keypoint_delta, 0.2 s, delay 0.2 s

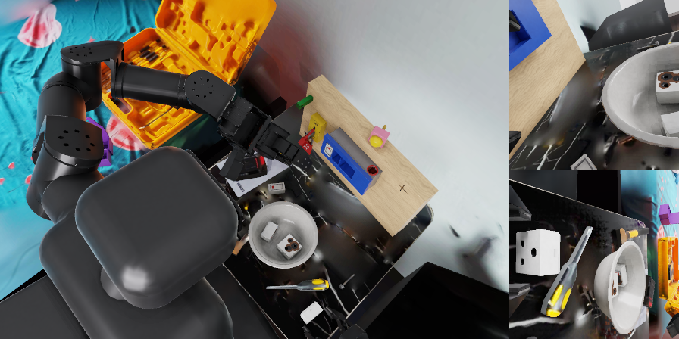R 149 1067 138, -53 50 69, 80 0 61, 62. L 118 950 491, 76 58 -30, -36 75 55, 92. Camera 1086, 0 89 45, 100 0 0

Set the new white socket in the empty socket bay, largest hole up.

R500500500503500503496500498 L507488500453526523460562476
